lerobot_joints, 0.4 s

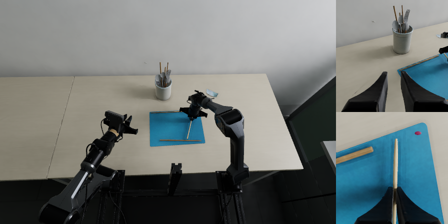R joints 25 123 -82 -1 53 39, 367 -133 28, -2 -1 -100, -26 -97 1, 4. L joints -20 42 -23 -3 11 4, 247 214 246, 86 -31 -42, -34 -94 0, 18. Camera -188 39 1046, 51 -2 -86, 0 -100 2
{"right_j1.pos": 24.6, "right_j2.pos": 123.3, "right_j3.pos": -81.7, "right_j4.pos": -1.2, "right_j5.pos": 53.1, "right_j6.pos": 39.3, "right_grip.pos": 4, "left_j1.pos": -19.9, "left_j2.pos": 42.3, "left_j3.pos": -22.8, "left_j4.pos": -3.0, "left_j5.pos": 10.6, "left_j6.pos": 3.5, "left_grip.pos": 19}

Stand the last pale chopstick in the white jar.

{"right_j1.pos": 24.6, "right_j2.pos": 118.9, "right_j3.pos": -86.7, "right_j4.pos": -1.1, "right_j5.pos": 62.3, "right_j6.pos": 39.0, "right_grip.pos": 0, "left_j1.pos": -19.9, "left_j2.pos": 42.3, "left_j3.pos": -22.8, "left_j4.pos": -3.0, "left_j5.pos": 10.6, "left_j6.pos": 3.5, "left_grip.pos": 19}
